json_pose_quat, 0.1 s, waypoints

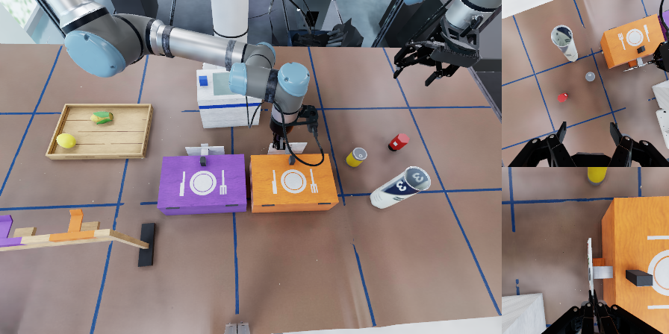R 435 145 91, 1 0 -100, 100 -2 1, 4. L 368 515 316, 0 0 -100, -36 -93 0, 87. Camera 850 -8 793, -43 7 -90, 7 100 5
{"right": {"position": [0.435, 0.145, 0.091], "rotation": [0.003, 0.713, 0.701, 0.001], "gripper": 0.004}, "left": {"position": [0.368, 0.515, 0.316], "rotation": [0.002, -0.983, 0.181, 0.001], "gripper": 0.087}}

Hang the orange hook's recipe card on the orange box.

{"right": {"position": [0.439, 0.145, 0.088], "rotation": [0.004, 0.717, 0.697, -0.002], "gripper": 0.000}, "left": {"position": [0.367, 0.515, 0.316], "rotation": [0.001, -0.983, 0.184, -0.001], "gripper": 0.088}}
